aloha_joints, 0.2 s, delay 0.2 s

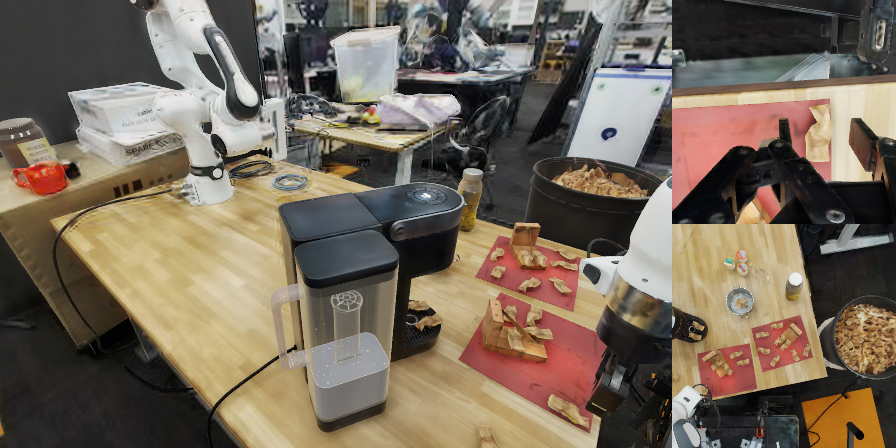R joints 11 7 6 -172 -20 178 28, 268 111 65, -2 -1 -100, -14 99 -1, 48. Camera 264 598 542, 69 -52 -50, -61 -79 -2
[0.184, 0.121, 0.102, -2.996, -0.357, 3.100, 0.482, 0.55]

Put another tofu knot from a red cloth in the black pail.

[0.234, 0.182, 0.050, -2.929, -0.393, 3.122, 0.532, 0.54]
